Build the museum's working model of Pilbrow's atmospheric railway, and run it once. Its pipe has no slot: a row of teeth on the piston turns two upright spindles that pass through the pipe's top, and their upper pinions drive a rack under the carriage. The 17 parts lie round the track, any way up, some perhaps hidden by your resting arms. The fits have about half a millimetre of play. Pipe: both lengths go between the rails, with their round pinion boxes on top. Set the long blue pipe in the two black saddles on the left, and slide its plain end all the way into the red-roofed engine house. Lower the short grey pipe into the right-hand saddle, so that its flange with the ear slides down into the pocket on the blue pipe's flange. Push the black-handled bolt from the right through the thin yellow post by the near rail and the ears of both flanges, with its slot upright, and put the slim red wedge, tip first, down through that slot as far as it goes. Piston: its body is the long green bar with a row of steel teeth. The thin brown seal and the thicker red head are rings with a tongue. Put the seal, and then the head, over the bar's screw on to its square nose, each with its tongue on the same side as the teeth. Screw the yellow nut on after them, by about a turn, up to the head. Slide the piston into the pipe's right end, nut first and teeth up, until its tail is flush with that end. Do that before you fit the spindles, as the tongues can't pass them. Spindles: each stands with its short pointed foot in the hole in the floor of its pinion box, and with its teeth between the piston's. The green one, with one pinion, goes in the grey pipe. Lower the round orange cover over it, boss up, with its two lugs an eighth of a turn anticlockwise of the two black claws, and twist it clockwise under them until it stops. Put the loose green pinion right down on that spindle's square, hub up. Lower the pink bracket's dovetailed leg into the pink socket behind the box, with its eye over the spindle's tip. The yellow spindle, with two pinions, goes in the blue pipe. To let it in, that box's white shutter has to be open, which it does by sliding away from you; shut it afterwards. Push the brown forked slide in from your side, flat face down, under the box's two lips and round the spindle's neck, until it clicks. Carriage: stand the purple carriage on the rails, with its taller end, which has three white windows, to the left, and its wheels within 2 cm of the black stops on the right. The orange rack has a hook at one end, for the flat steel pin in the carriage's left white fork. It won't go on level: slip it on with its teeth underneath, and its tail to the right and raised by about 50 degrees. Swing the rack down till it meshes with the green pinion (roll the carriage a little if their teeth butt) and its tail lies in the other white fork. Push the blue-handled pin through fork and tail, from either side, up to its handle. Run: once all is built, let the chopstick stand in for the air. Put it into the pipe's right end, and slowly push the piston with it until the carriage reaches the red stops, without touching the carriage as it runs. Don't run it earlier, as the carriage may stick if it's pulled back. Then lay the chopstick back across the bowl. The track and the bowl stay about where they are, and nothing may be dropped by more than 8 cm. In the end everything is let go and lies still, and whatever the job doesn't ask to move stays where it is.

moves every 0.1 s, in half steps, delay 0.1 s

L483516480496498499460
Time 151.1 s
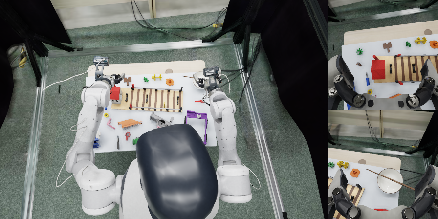C570 R560744394479525595597499523126e588771270 L440739389508559581600498492126e409746277

L469532459493498496460
L462540453491496495460
L460540451490496496460e457490443
L459540450490496496460e451482441
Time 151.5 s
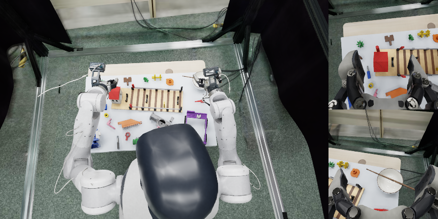C570 R560744394479525595597499523126e588771270 L435745381508562578600494494076e406747270

L457540452490496499470
L460540451491496498486
L460540451491496498500
L460540451490496496500e470482441
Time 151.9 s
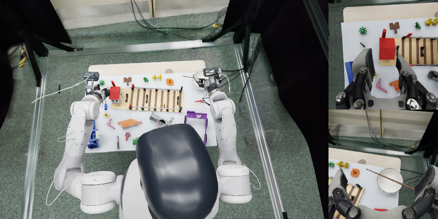C570 R560744394479525595597499523126e588771270 L427753372508567574600492497040e399745259

L460540451490496496500e468476440
L456540450490494499500
L462540450491496498500
L463540451490496496500
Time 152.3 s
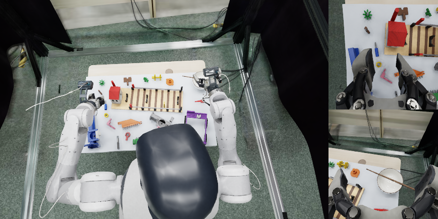C570 R560744394479525595597499523126e588771270 L419760362508572569599489501040e395742247

L460542449490494496500e491484444
L462538450491494498500e492482445
L459540450490496499500
L462540450490496496500
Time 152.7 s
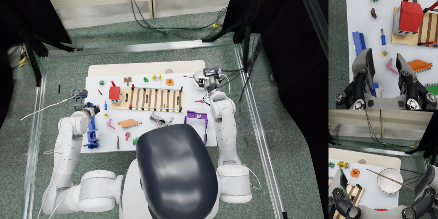C570 R560744394479525595597499523126e588771270 L412768352507576565599487504040e395741237

L460540451490494496500
L460544451490494496500
L462544453490494496500
L465542455491494498500
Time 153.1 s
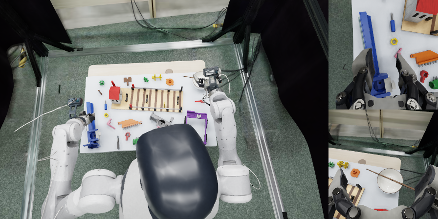C570 R560744394479525595597499523126e588771270 L404776343507580560598484508040e396740228

L479524473496498499500
L483524480496498499500
L483526483496498499500
L483530483494498498500
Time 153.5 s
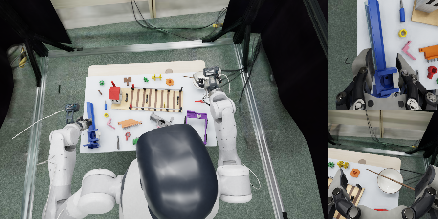C570 R560744394479525595597499523126e588771270 L400782337507582557598484511040e398740224

L488524487
L492516491
L496514496
L497514503
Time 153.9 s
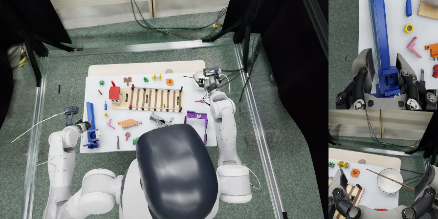C570 R560744394479525595597499523126e588771270 L398786335508583556598483512040e399740222

L500516503
L502514504
L502514504
L502512504
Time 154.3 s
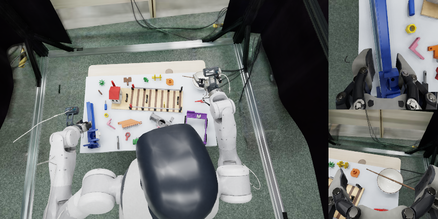C570 R560744394479525595597499523126e588771270 L397789336507583556598483512040e399740223

L500506503
hold
hold
hold
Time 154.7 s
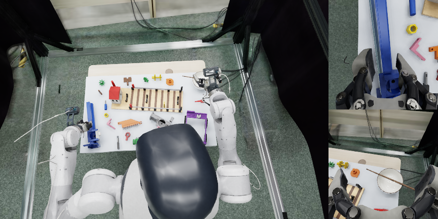C570 R560744394479525595597499523126e588771270 L397790336507583555598483512040e399740224

L503504505493500505500
L508508509487500512500
L506512514492502509500
L506516514
L501516508
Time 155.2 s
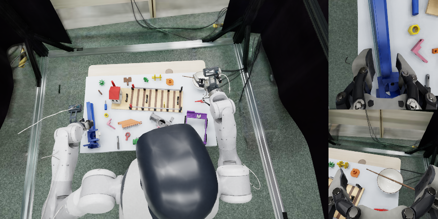C570 R560744394479525595597499523126e588771270 L398792338503586551599489512040e397740228

L502512507
L502512507
L502512507
L500512506
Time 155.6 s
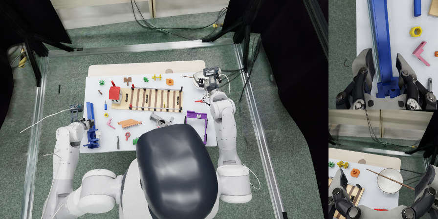C570 R560744394479525595597499523126e588771270 L398794340503586551599489512040e397741229

L500510506
L500510506
L502504504
hold
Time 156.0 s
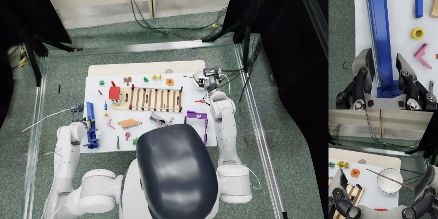C570 R560744394479525595597499523126e588771270 L398796341503586551599489512040e397741230

hold
hold
L500500500500500500461
L500500500500500500461
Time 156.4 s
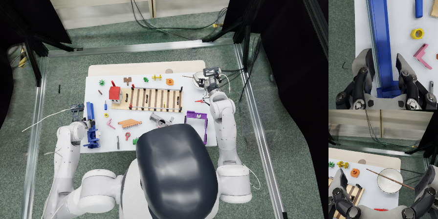C570 R560744394479525595597499523126e588771270 L398796341503586551599489512033e397742230

L500500500500500500474
L500500500499500499480
L500500500499500499480
L500500500500500500480
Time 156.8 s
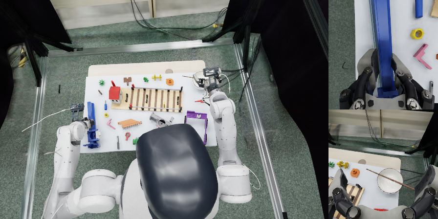C570 R560744394479525595597499523126e588771270 L398796341503586551599489512021e397742230

hold
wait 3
L501476499
L501450499
L497444503501514511490
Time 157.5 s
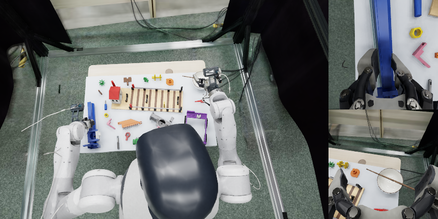C570 R560744394479525595597499523126e588771270 L399794340504587550599489513021e396741231

L496456504500528521490
L499464501500532524490
L500466500499532523490
L499466499499532523490
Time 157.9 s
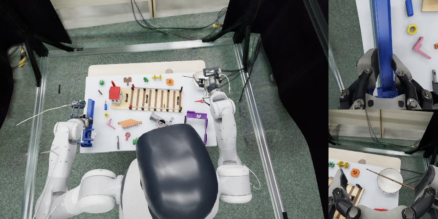C570 R560744394479525595597499523126e588771270 L399785341501587549600502494021e391735232

L496464502499532523490e467448510
L499464501497532521490e465446512
L499464501497534524490
L499466501496534523490
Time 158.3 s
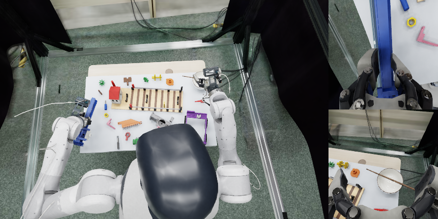C570 R560744394479525595597499523126e588771270 L399779341499588548594517470021e385726234

L497466500497532521490
L500464503497532521490
L504464504497532521490e480450517
L509466508497532521490
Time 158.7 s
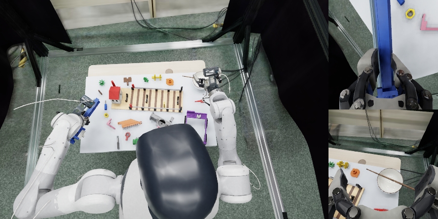C570 R560744394479525595597499523126e588771270 L399772341496589545580530448021e381717236

L513468509497534521490
L519472512497534521490
L519474514497532521490
L522478514494534522490
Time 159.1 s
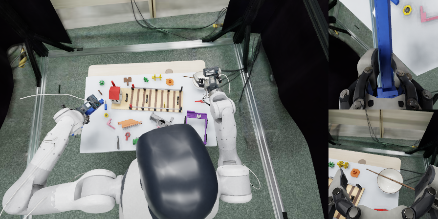C570 R560744394479525595597499523126e588771270 L402767342494590544560538430021e378708241

L522482514494534522490
L519484514496532523490
L529484518496532520490
L537484522495534517490
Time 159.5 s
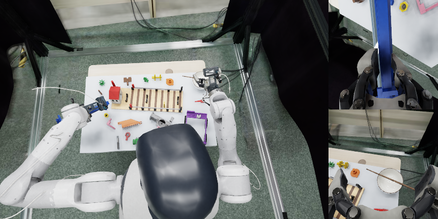C570 R560744394479525595597499523126e588771270 L406765344490591541534542416021e377703249

L533486524497534516490e508526539
L530488521495532517490e505510539
L525490520496532520490
L530492521495534517490
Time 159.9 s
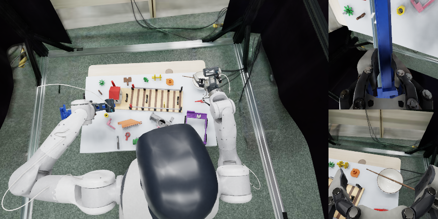C570 R560744394479525595597499523126e588771270 L413763347488591539507540409021e379710257

L528494520493534517490
L528494520493532517490e496426547
L519492517494532522490
L518492519494534522490
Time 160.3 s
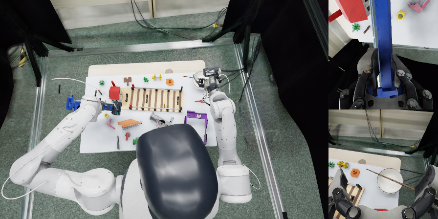C570 R560744394479525595597499523126e588771270 L420763350487592537480534408021e380705266

L519492517493536523490e516382554
L520490520492540525490e530372559
L518490522490542526490e542368561
L510488522490538526490e549382557
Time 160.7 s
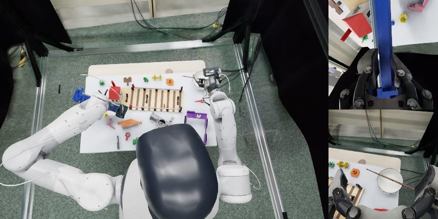C570 R560744394479525595597499523126e588771270 L427764353487593535456527414021e383688275

L500486518493528523490e546410541
L501488517497520516490
L501492511501510508490
L503494508499508507490
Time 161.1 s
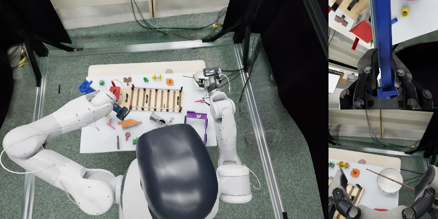C570 R560744394479525595597499523126e588771270 L429763355482592534437516424021e391672283

L509494511498514509490e529462518
L509494514498516509490e532460521
L506492514498514509490
L505494512499510507490
